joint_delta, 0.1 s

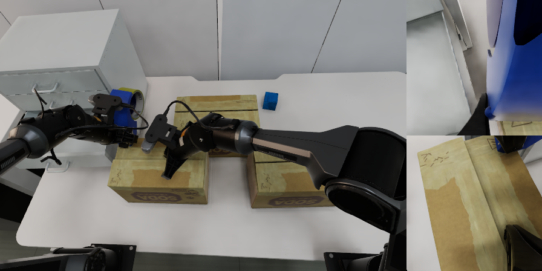R joints 54 120 -86 17 28 -28, 265 153 168, 18 56 -81, 95 -31 -1, 0. L joints -4 86 -46 -9 33 22, 319 291 178, 40 -9 -91, -23 -97 0, 58. Camera -11 9 705, 53 8 -84, 3 -100 -8

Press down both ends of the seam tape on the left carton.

R499504496497511505500 L498538466503497497459
